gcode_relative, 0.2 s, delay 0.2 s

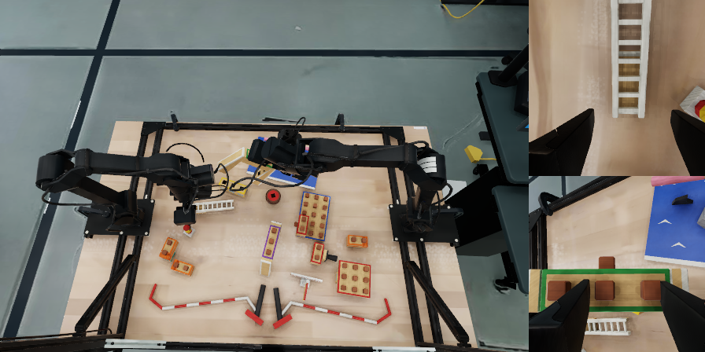R 136 16 202, 47 47 -74, -6 -83 -56, 45. L 40 264 77, 0 -1 -100, -99 -12 0, 53. Camera -307 13 1034, 42 1 -91, 2 -100 0

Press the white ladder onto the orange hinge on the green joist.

T1 G91 G1 X0.0 Y0.0 Z0.0 A0.0 B0.0 C0.0 S0.0
T2 G91 G1 X0.2 Y-0.1 Z-9.8 A0.6 B0.1 C-0.6 S53.2
